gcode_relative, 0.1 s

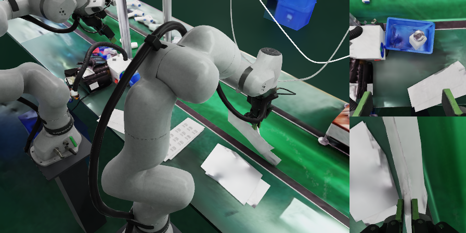R 561 -324 181, 0 -7 -100, 96 -27 2, 9. L 346 351 391, 45 -1 -89, -3 -100 0, 86. Camera -255 -660 1040, 50 50 -71, 71 -71 1

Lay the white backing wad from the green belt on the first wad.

T1 G91 G1 X-22.3 Y-8.6 Z-3.1 A0.0 B0.0 C0.0 S0.2
T2 G91 G1 X0.0 Y0.0 Z0.0 A0.0 B0.0 C0.0 S85.6
